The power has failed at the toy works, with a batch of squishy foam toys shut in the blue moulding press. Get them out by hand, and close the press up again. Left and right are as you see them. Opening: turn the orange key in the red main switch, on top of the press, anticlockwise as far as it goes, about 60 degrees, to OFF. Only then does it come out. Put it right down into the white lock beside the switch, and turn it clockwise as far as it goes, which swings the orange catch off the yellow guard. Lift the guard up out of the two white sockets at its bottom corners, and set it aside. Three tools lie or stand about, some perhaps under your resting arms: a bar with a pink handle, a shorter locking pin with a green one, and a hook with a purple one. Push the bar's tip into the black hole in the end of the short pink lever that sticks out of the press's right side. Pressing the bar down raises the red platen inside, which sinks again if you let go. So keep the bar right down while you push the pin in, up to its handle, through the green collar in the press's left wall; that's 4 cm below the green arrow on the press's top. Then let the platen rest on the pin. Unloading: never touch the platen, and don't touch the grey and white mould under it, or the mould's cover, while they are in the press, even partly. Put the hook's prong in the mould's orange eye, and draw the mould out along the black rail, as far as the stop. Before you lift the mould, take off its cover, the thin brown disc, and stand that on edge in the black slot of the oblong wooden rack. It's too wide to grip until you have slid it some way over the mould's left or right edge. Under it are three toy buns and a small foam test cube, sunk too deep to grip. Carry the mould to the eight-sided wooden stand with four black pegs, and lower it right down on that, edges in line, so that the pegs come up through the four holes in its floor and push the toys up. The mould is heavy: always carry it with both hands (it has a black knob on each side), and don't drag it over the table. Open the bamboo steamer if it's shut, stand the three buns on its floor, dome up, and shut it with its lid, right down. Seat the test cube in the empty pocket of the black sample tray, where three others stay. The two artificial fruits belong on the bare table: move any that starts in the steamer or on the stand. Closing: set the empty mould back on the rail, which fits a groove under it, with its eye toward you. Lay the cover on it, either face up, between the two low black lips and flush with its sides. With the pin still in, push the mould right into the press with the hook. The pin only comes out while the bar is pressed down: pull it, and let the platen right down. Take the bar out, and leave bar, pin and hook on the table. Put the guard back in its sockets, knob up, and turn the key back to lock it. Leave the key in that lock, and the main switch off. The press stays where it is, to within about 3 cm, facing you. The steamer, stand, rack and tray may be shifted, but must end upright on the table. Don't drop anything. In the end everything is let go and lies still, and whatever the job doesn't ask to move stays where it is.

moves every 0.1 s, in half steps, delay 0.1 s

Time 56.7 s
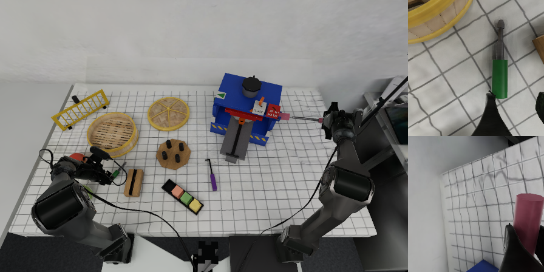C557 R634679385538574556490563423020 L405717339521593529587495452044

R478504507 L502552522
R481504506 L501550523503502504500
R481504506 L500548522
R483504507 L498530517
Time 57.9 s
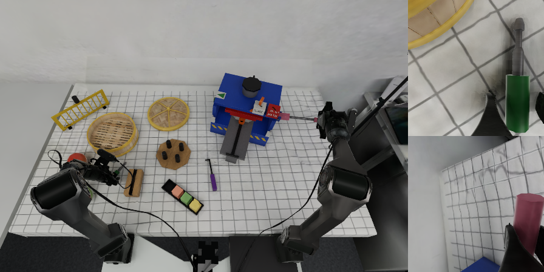C557 R630680387538574556491563423020 L406727343520593530587497451044

hold
R504500497
R505500498
R504500497
R504500497
R504500497
R504500497
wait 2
R489502503 L500500500500500500460
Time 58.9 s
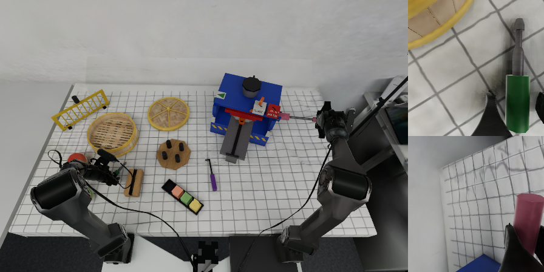C557 R629680387538574556491563423020 L406727343520593530587497451036

R476506508 L500500500500500500460
R468508510 L500500500500500500472
R462510512 L500500500500500500481
R480522508503502511490 L502460501502502501481
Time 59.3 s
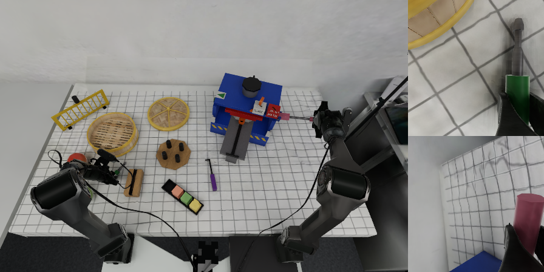C557 R625681388537574556491563423020 L406727343520593530587497451020

R496536503508502524490 L504420505501504503481
R501548503510500532490 L524390528507522517490
R500554504511500535490 L543378547512542533490
R496560503509502539490 L565382570522552545490
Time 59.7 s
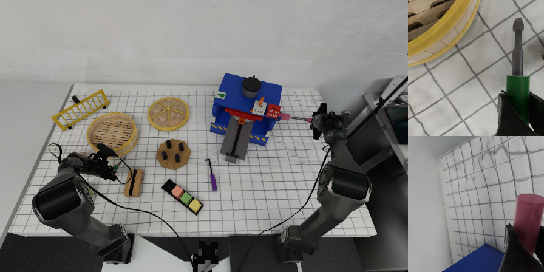C557 R625685388528574561485566426020 L409713348515594531581506442020

R494568503509504543490 L576388583530554550490
R491572504508504545490 L587406597541552546490
R488574505508504545490 L590420612550550542490
R484572505506504544490 L597436625559550538490
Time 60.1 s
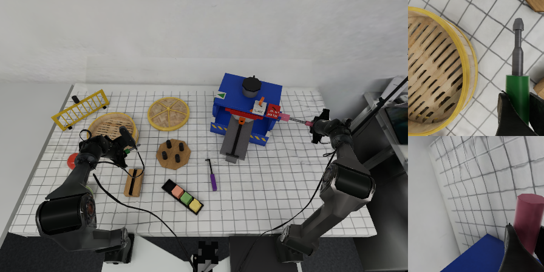C557 R626692388513574566473567431020 L425698363504590544552536423020

R481570506506502544490 L604444633564550533490
R481554506503504533490 L603460631562550528490
R482540504499504524490 L603466626560548524490
R485530503498504517490 L592470613553542516490
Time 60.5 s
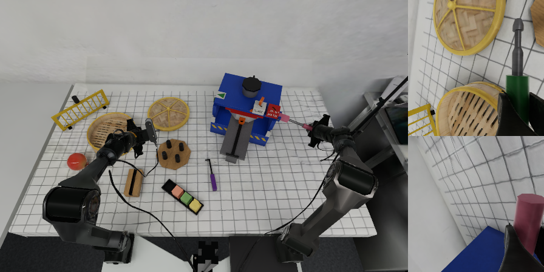C557 R625697388503572570464566434020 L443693384507572569521566428020

R485528503496504516490 L587472602546540506490
R485528503494504515490 L578470597542536497490
R485526503494504515490 L572474578531536489490
R487522502495504513490 L591474590532548483490
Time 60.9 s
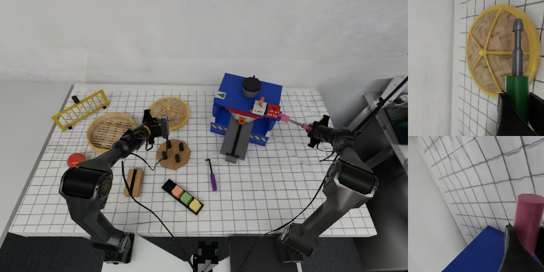C557 R625699389502572569462564434020 L458691401525555580504582443020

R490516502497504510490 L609474602534562477490
R492510503 L616474615536570474490
R493504501 L614472609534574473490
R493504501 L608472599533578479490
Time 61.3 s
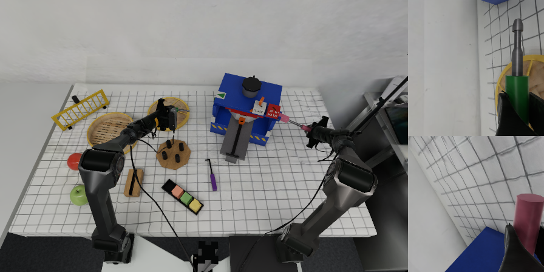C557 R625700389501573569460563434020 L475691418556537574497590457020

R495504502 L597472582538572488490
R495504502 L586476565540566496490
R495502502 L584480530530544500490
R495502502 L584484499518526500490
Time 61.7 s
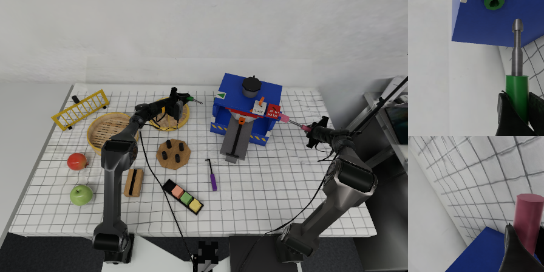C557 R625700389501573569460563434020 L491690432581521555489597479020

R495502502 L557484489507512499490
R495502502 L536480492505508498490
R495502502 L510480498
R495502502 L496482503
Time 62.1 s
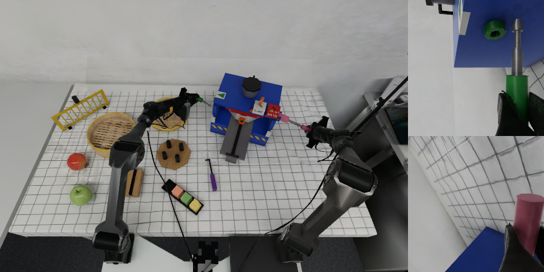C557 R625700389501573569460563434020 L500690430585519550488598483020

R495504502 L494484503
R495502502 L494484503
R495502502 L495488502
R495504502 L496490500
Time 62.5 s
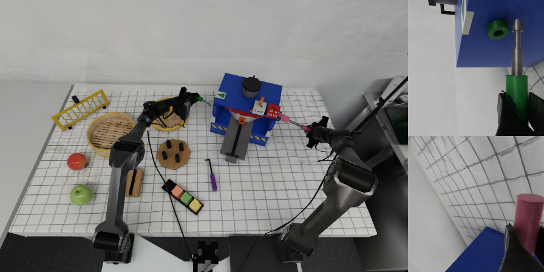C557 R625700389501573569460563434020 L499689430584519550488598483020

R495502502 L498492499
R495502502 L500494500
R495502502 L500494500
R496502500 L500494500
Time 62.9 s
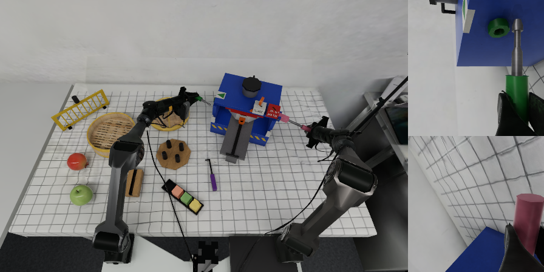C557 R625700389501573569459563434020 L499688430585519550488598483020

R495502502 L500496500
R495502502 L500496500
R496502500
R496502500
R495502502
R495502502 L497496505501476498490
R496502500 L495496509501454498490
R496502500 L492498516503440499490
R496502500 L496500516501440498490
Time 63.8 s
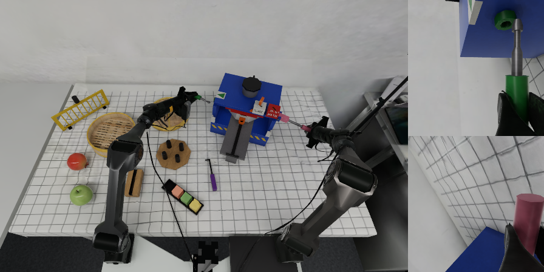C557 R625700389501573569459563434020 L497687431574518565492598483020

R496502500 L500504509498462499490
R496502500 L497508505497480501490
R496502500 L497508501497492501490
R496502500 L496512500
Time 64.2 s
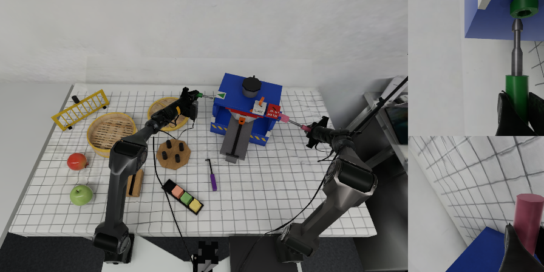C557 R625700389501573569459563434020 L498686432563516576495598483020

R496502500 L496512500
R496502500 L496512500
R496502500 L498510499
R496502500 L500506500
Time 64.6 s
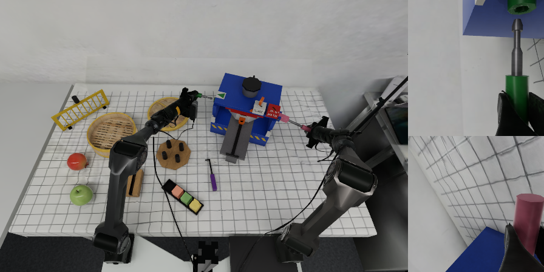C557 R625700389501573569459563434020 L497687432562518577495598482020

R496502500
R496502500
R496502500
R496502500
R496502500
R496502500 L511500497
R496502500 L520500492
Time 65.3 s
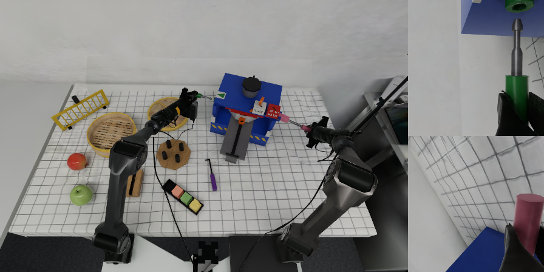C557 R625700389501573569459563434020 L497687432561518577495598481020

R496502500 L528500490
R496502500 L536500487
R496502500 L528498490
R496502500 L517498493
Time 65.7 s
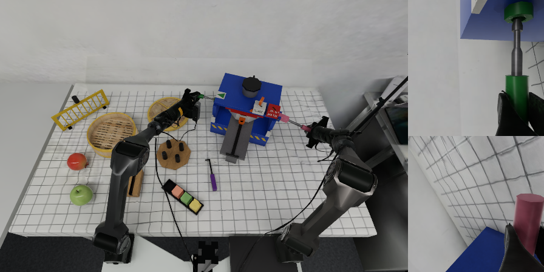C557 R625700389501573569459563434020 L501687431561518577495598481020

R496502500 L508498497
R496502500 L508498497
R496502500 L508498497
R496502500 L506498497
R496502500 L506498497
R496502500 L505498498
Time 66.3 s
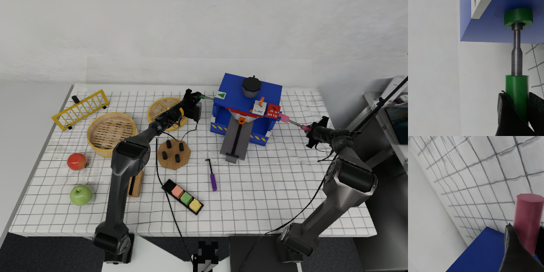C557 R625700389501573569459563434020 L501687431561518577494598481020

R496502500 L505498498
R496502500 L505498498
R496502500 L505498498
R496502500 L505498498
R496502500 L505498498
R496502500 L505500498
R496502500 L505498498
R496502500 L504498497
R496502500 L503500499
R496502500
R496502500
R496502500
R496502500 L516500495
R496502500 L532500490
R496502500 L543500486
R496502500 L552498482
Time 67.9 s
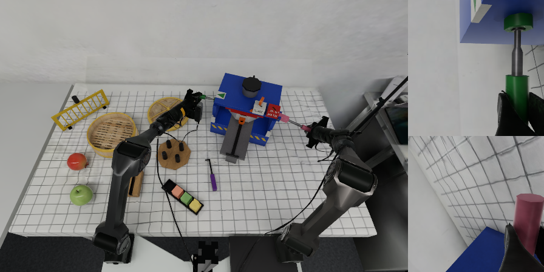C557 R625700389501573569459563434020 L506688429562518577495598481020

R496502500 L540498489
R496502500 L531498493
R496502500 L516498499
R496502500
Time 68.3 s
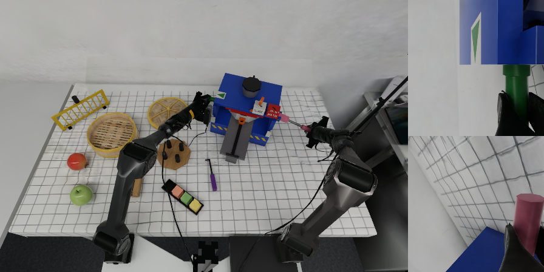C557 R625700389501573569459563434020 L512688427561519577495598480020

R496502500
R496502500
R496502500
R496502500
R496502500
R496502500
R496502500
R496502500
R496502500
R496502500
R496502500
R498490499496500491490 L502500501500500500521
R501476498494500481490 L502500501500500500521
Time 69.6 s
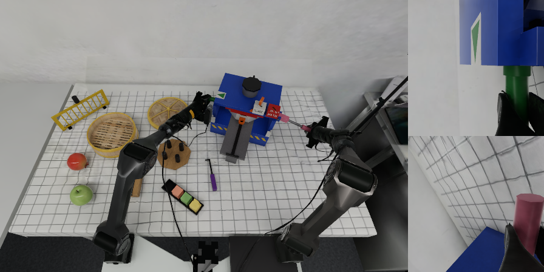C557 R625700389502573568459563434020 L512687427561519577495598481024

R504464497492500473490 L502502501500500500516
R506454497492498469490 L486510506
R505456498496494473490 L454506480497494501500
R504462500502492479490 L434500445495494502500
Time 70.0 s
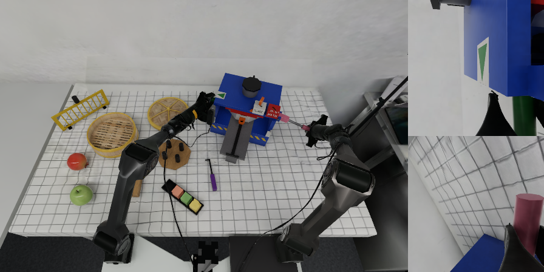C557 R625698388511577563462562431020 L513687423562519576495598480039

R502470501504492484490 L431470412478484495500
R500474500503490486490 L443434393463472490500
R500474500502490488490 L455416391451466481500
R500474500504490488490 L471418388444468478500
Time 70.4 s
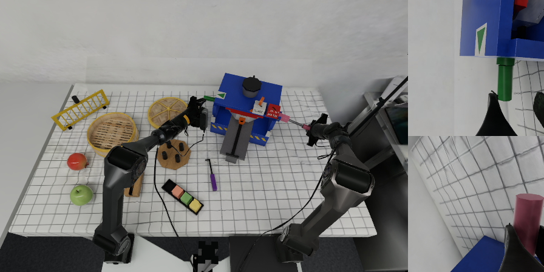C557 R625698388511577563463562431020 L505678410554528580503594465039

R500476500504492488490 L476452411450476479500
R500480500503492490490 L477480432457482482500
R497486501501494494490 L481498454468486488500
R497494501 L485504463473490491500
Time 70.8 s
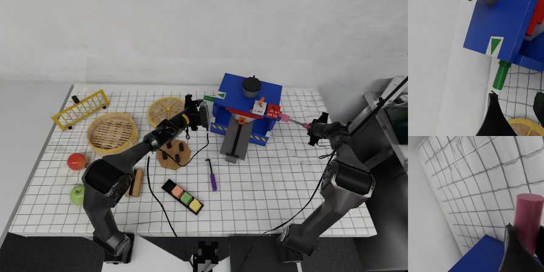C557 R626695388513576564468564431020 L502669398548539578519583447039

L488502453467486485500
L489500440458480481500
L491510426446472474500
L495520419441464471500
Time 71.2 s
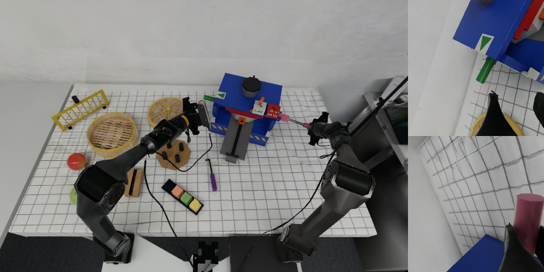C557 R626695388513575564468565431020 L502669388546551573538563432039

L499534420438460472500
L499544425437456474500
L502552431436454476500
L503556434438452477500
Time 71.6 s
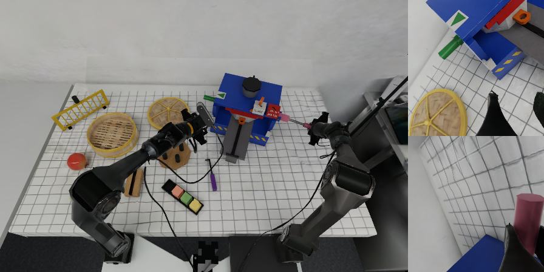C557 R626695388513575564468565431020 L503676377539566564559535427039

L508566437438450477500
L512578438436450476500
L515590440440444485500
L515594440444438491500
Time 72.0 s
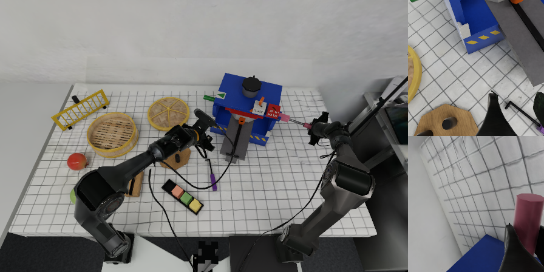C557 R626695388513575564469565431020 L505687366534580550581501442039

L515596440453430500500
L512596443461428506500
L508594446469424511500
L508592446476420515500
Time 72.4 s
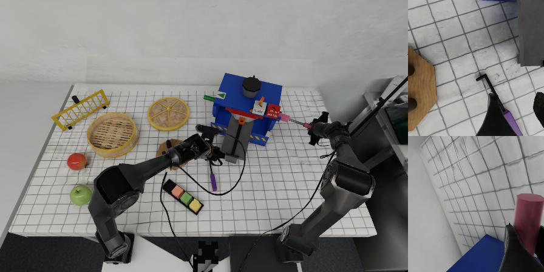C557 R626695389513575565469565431020 L510702353518591538597490479039

L503582454487428516500
L500570462493436517500
L491544479500460513500
L485520494502480510500
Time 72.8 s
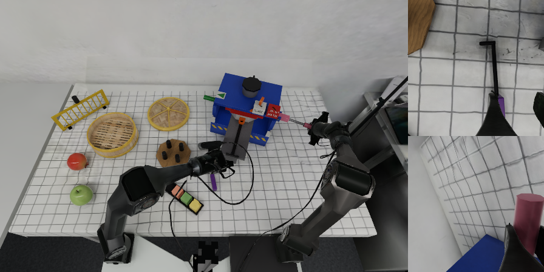C557 R626695389513575565469565431020 L514714344500594535599494516039

L482506504503492508500
L482502509503498508500
L483502507502500510500
L481502506502500510500
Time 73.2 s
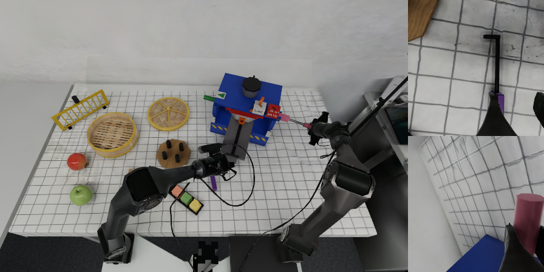C557 R626695389513575565469565431020 L514714344498593535598495518039

L484502505501500507500
L489502503
L494504503
L495504502
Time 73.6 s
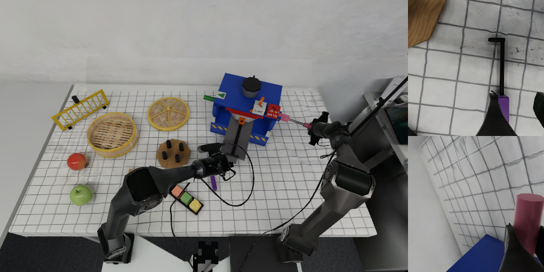C557 R626695389513575565469565431020 L513714345496593536598497518039

L496502500
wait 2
R498500499499500502521 L497520505
R498502499499500502521 L496536512
R501500498500502500517 L498550517
R530496495504508497500 L502554522
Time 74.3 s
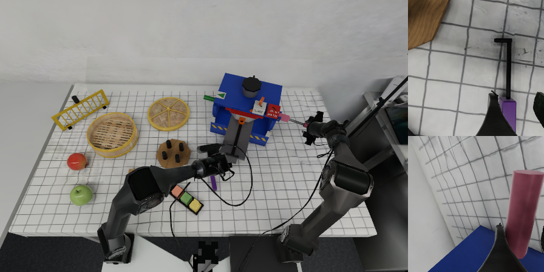C557 R619696389507577563471562427040 L511718346494593535598500518039

R531466467505508496500 L505552521502502496500
R517440441505504496500 L505550521
R459440427506478489500 L506532514
R407458422506452485500 L507516508
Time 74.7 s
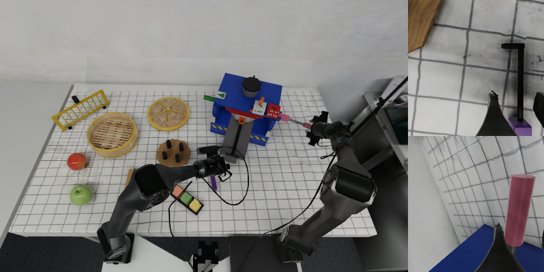C557 R619686381508574567477567429040 L510727349494593535599500517039

R370480425507432481500 L507504504
R354490430508424480500 L506500501
R349490435512422477500 L506500501
R351488436512422477500
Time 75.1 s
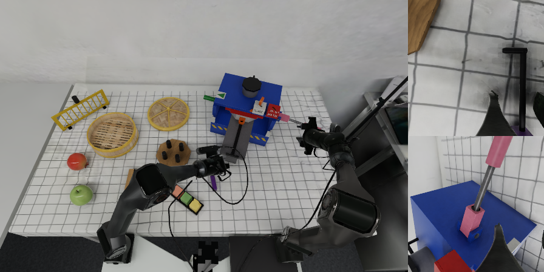C557 R598683371490570571510572431040 L511727350495593536598498518039

R351486436514422478500
R349486435513422480500
R350488433511422479500
R351488431511422479500
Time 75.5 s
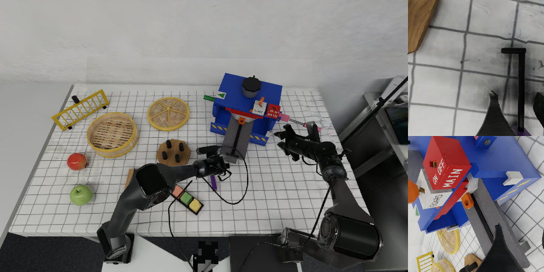C557 R574679361466566567547573451040 L511727350495593536598498518039

R354488430512422477500
R356490430513422475500
R377494438511432479500
R399494447510444480500
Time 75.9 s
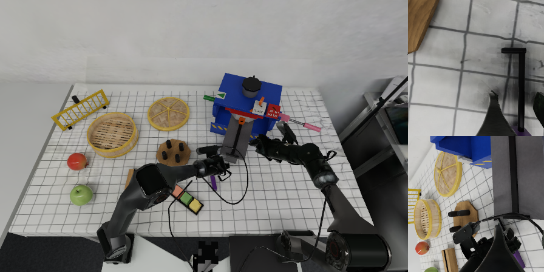C557 R549676350446566552570570483040 L511727350495593536598498518039

R443494470506466488500
R479498489504484493500
R499502497500494496500
R503504499
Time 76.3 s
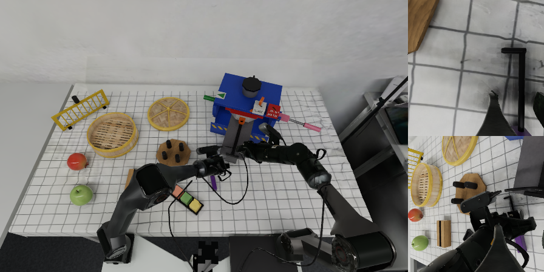C557 R542675346442567546574567495040 L511727350495593536598498518039

R503504499
R504504502
R504504502
R502504501
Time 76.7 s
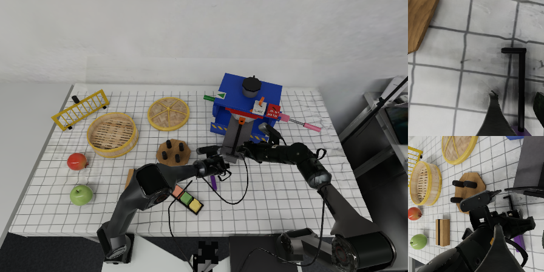C557 R542675346442568546575566496040 L511727350495593536598498518039

R502504501
hold
hold
hold
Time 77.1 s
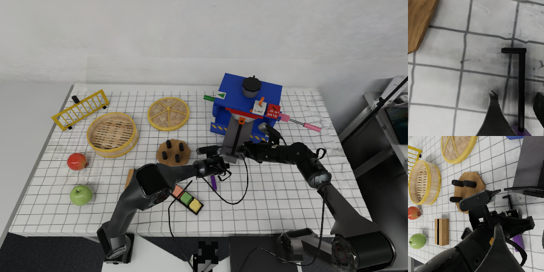C557 R542675346442568545575566496040 L511727350495593536598498518039

hold
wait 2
L500498500500502500461
L500498500500502500461
L500500500500500500477
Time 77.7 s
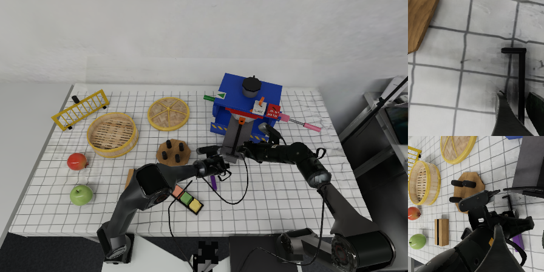C557 R542675346443568545575566496040 L511727350495593536598498518006

L500500500500500500495
L498466499500500500495
L499434497500500500495
L493394492498500483495
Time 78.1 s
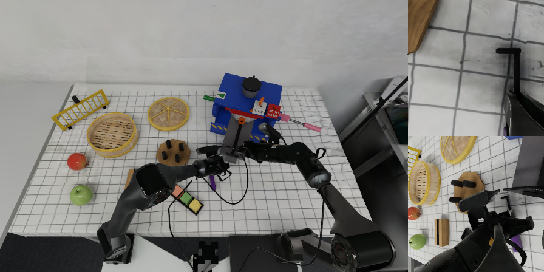C557 R542675346443568545575566496040 L511725350495593536599499517006

L489368487498498465495
L490364488495498445495
L490374493493496435495
L520398517492496428495
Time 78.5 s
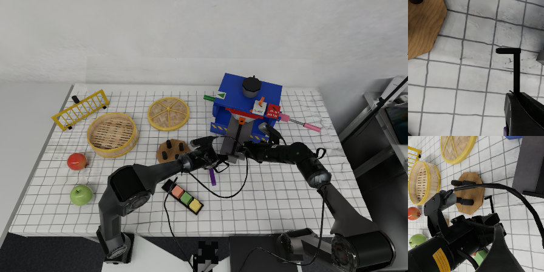C557 R542675346443568545575566496040 L510704348517592534595475519006

L548414538493496427495
L577438565495496427495
L593452582497496428495
L588464582498496438495
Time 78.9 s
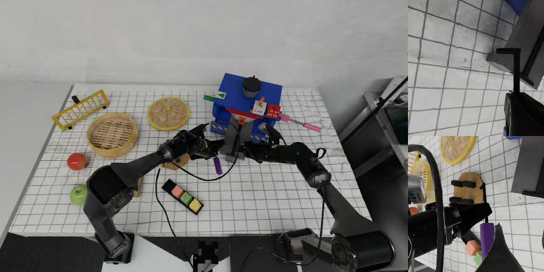C557 R542675346443568545575566496040 L520695356551580531578441523006

L577476574498496452495
L547482545500498470495
L523484525502498483495
L508486511502498492495
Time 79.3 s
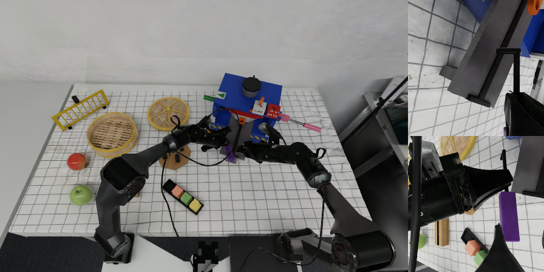C557 R542675346443568545575566496040 L529694365565569530565428525006

L504486509
L503488508
L503488508
L501492507
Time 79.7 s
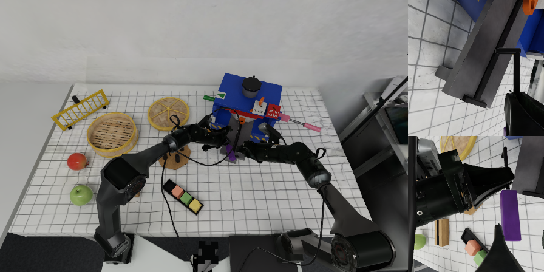C557 R542675346443568545575566496040 L530693365566569531564427525006

L500494504
L501496503
hold
hold
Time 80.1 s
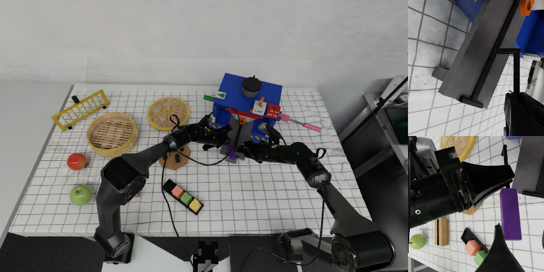C557 R542675346443568545575566496040 L530693365567568531563427525006

hold
hold
R481524515
R462550530
R451560538
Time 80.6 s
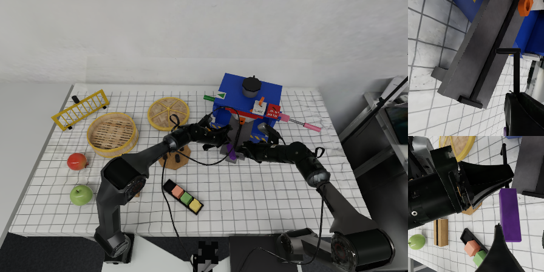C557 R540678348443569545575566496040 L530693365567568531563426525006

R452558536
R470536523
R487518511
R496506503
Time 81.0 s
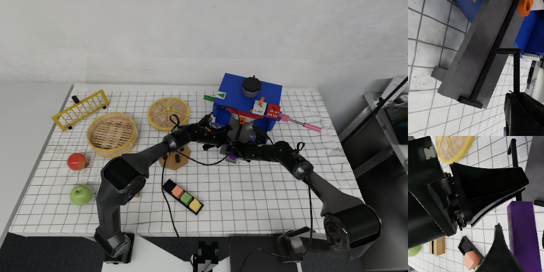C557 R534685353443568545575566496040 L530693365567568531563426525006

R497504501
R498504499
R498504499
R498504499
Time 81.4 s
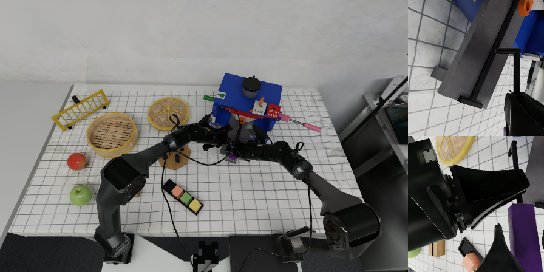C557 R534686353443568545575566496040 L530693365567568531563426525006

hold
hold
R500500500500502500460
R500500500500502500460
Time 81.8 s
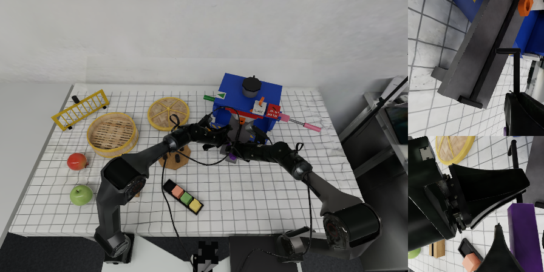C557 R534686353443568546575566496025 L530693365567568531563426525006

R500500500500502500475
R501500498500500500479
R501500498500500500479
R501500498500500500480
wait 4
L500500500500500500531
L501500498500500500531
